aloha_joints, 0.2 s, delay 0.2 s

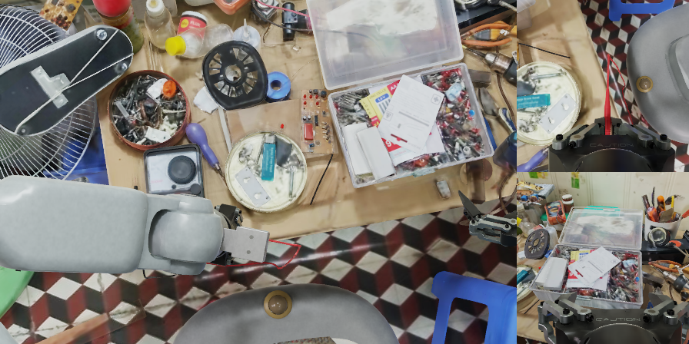R joints -107 80 73 134 12 -34 -47, 296 -331 215, 77 21 -60, 26 -97 -1, 101. L joints 146 57 -74 -123 -51 41 2, 270 54 79, 6 -21 -98, -95 28 -12, 9. Camera 168 34 1165, 19 -2 -98, -12 -99 0
[2.541, 0.995, -1.291, -2.145, -0.883, 0.714, 0.041, 0.09, -1.873, 1.402, 1.282, 2.344, 0.215, -0.602, -0.813, 1.00]

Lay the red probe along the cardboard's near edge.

[2.622, 1.220, -1.327, -2.087, -1.464, 0.714, -0.467, 0.00, -1.873, 1.402, 1.282, 2.344, 0.215, -0.602, -0.813, 1.00]
